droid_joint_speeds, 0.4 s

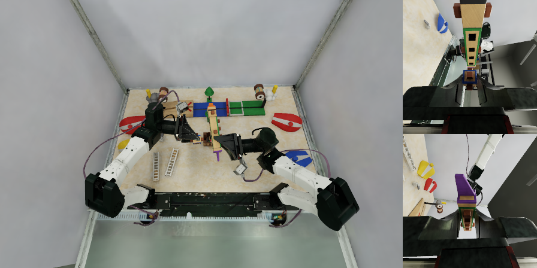R joints 34 61 29 38 -64 -102, 189 -20 306, -13 99 7, -27 -10 96, 31. L joints -21 70 55 -7 74 -54, 194 56 309, -9 -99 -9, -26 -7 96, 31. Camera -156 12 972, 49 4 -87, 1 -100 -4

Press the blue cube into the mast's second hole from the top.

[0.01, -0.01, 0.00, -0.01, 0.01, 0.00, 1.00, -0.10, 0.05, 0.02, 0.10, -0.10, -0.07, 1.00]
